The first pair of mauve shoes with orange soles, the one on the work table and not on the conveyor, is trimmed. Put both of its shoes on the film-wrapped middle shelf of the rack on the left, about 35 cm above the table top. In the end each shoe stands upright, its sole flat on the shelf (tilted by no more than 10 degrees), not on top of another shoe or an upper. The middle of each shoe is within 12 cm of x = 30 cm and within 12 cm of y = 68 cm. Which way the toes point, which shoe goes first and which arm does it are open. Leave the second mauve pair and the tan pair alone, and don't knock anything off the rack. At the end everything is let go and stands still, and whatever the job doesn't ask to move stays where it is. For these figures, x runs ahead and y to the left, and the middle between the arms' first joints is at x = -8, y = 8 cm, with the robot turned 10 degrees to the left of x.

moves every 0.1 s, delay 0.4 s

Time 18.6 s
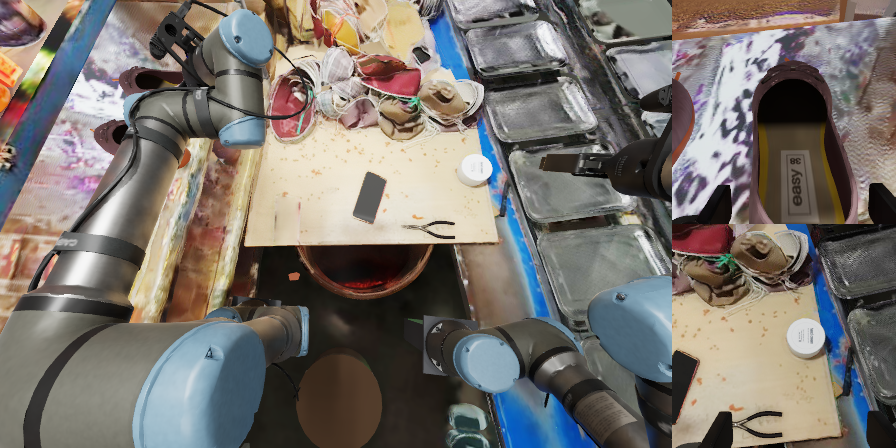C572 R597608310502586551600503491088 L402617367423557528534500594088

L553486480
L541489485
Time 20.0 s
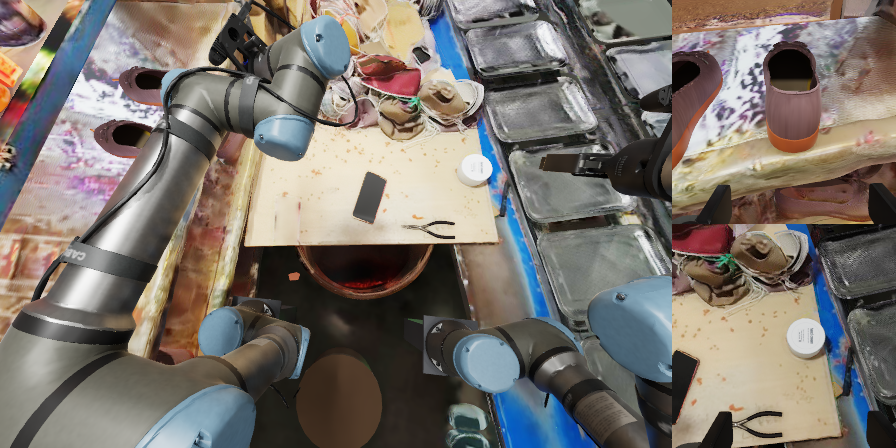C572 R597608310502586551600503491088 L431611357421554529534500594088

hold
hold
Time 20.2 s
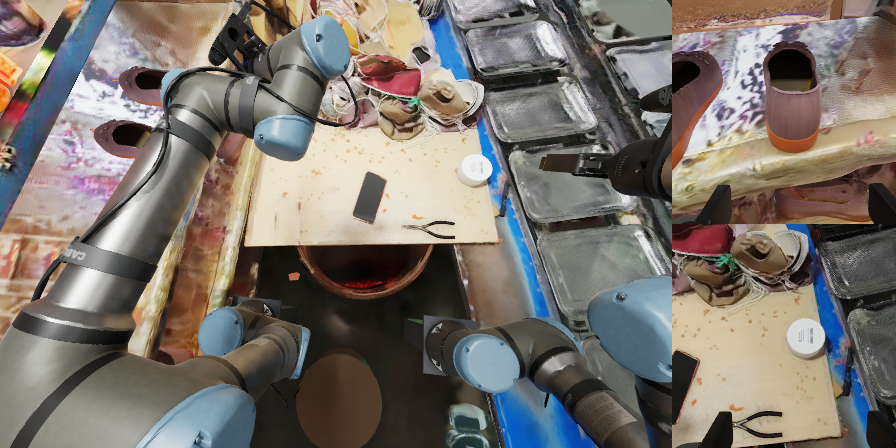C572 R597608310502586551600503491088 L431611357421554529534500594088

hold
hold
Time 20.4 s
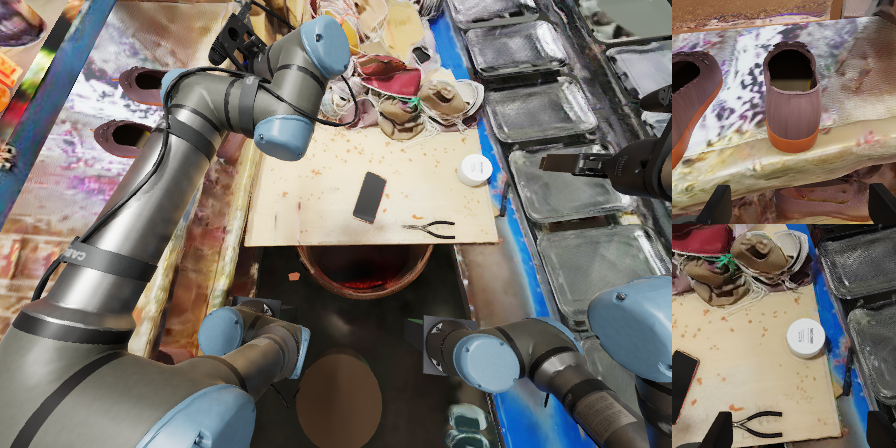C572 R597608310502586551600503491088 L431611357421554529534500594088

hold
hold
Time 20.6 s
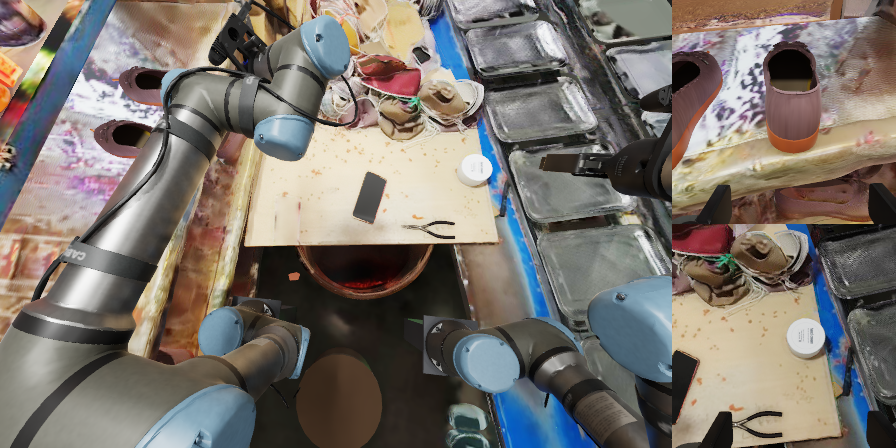C572 R597608310502586551600503491088 L431611357421554529534500594088

done
